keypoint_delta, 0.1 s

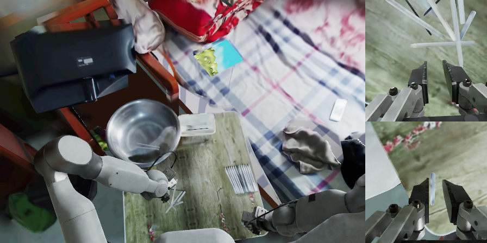R 280 1251 117, -22 97 6, 30 1 95, 19. L -93 1245 228, 0 100 1, 72 1 -69, 18. Camera 1336, 0 90 44, 100 0 0

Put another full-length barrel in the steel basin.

R500500500499500496502500504 L509508480504500496494500498
